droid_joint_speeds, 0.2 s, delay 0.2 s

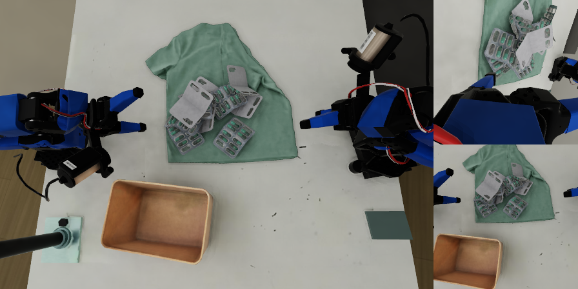R joints 37 -100 80 76 45, 51 -184 72, 23 52 -82, 35 -83 -43, 114. L joints -16 -76 78 42 10, 29 128 89, 11 -71 -69, 23 -66 71, 104. Camera -108 -38 498, 23 7 -97, 3 -100 -7

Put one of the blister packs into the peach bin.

[0.00, 0.00, 0.00, 0.00, 0.00, 0.00, -0.07, 1.26, -1.26, 0.36, 1.71, 0.32]
